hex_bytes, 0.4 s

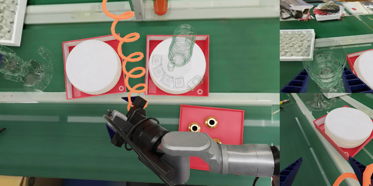R -156 733 23, -71 57 41, 50 0 87, 103. L -524 607 195, 9 52 85, 99 -1 -10, 60. Camera 852, -10 99 12, 99 10 0

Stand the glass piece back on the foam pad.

8008008008008008000009E98056F18007FE8049D0
